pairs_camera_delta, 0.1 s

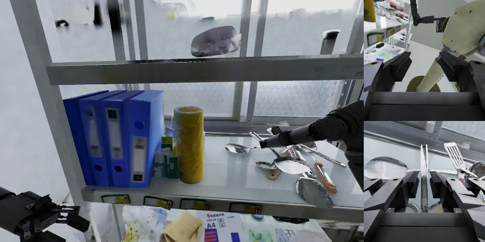R 375 101 689, 10 25 96, 98 -19 -5, 22. L -255 267 369, 95 25 -20, -20 -4 -98, 54. Base. Camera 403, -2 -95 -32

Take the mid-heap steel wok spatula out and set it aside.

R: position x=-3 y=-11 z=-3 rotation rx=+0.0 ry=-0.1 rz=+0.1 grip=-22 | L: position x=+0 y=+0 z=+0 rotation rx=-0.1 ry=+0.1 rz=+0.0 grip=+1 | base forward=+0 left=+0 turn_left=+0.0
